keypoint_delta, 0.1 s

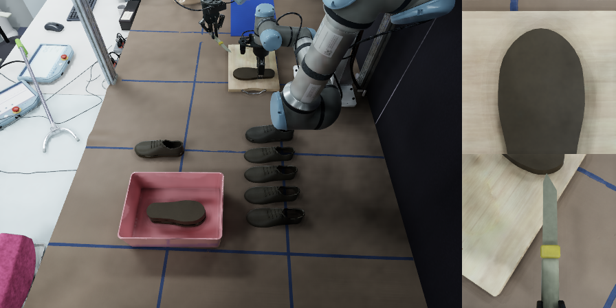R -85 933 1361, 13 97 -22, -86 0 -51, 17. L 128 995 1163, 0 100 0, 0 0 100, 82. Camera 1031, 0 82 57, 100 1 0

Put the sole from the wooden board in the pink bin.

R500500500485500492514500509 L500505500500500495500500504
